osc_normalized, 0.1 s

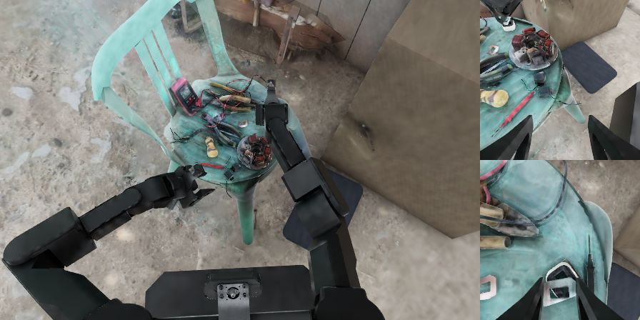R 657 -146 42, 45 -3 -89, -3 -100 2, 30. L 402 64 130, 31 -73 -61, -92 -38 -1, 52. Camera 63 -8 1180, 36 -2 -93, -5 -100 1

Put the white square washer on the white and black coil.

[0.003, -0.007, -0.019, 0.000, 0.000, 0.000, 0.53, 0.000, 0.000, 0.000, 0.000, 0.000, 0.000, -0.03]
